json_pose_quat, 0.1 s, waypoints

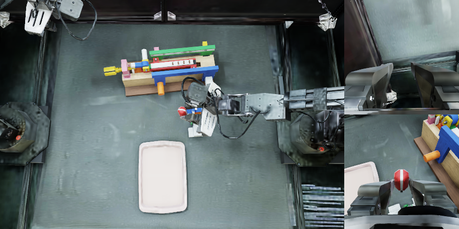R 51 -65 116, 10 71 -69, 96 -24 -11, 23. L 283 306 229, 9 -6 -99, -97 21 -10, 29. Camera -180 -17 993, 25 -1 -97, 1 -100 1
{"right": {"position": [0.051, -0.065, 0.116], "rotation": [0.279, -0.738, -0.550, -0.276], "gripper": 0.023}, "left": {"position": [0.283, 0.306, 0.229], "rotation": [0.017, -0.628, 0.776, -0.050], "gripper": 0.029}}

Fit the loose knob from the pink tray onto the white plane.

{"right": {"position": [0.042, -0.089, 0.092], "rotation": [0.312, -0.676, -0.586, -0.318], "gripper": 0.000}, "left": {"rotation": [0.020, -0.629, 0.776, -0.050], "gripper": 0.030}}
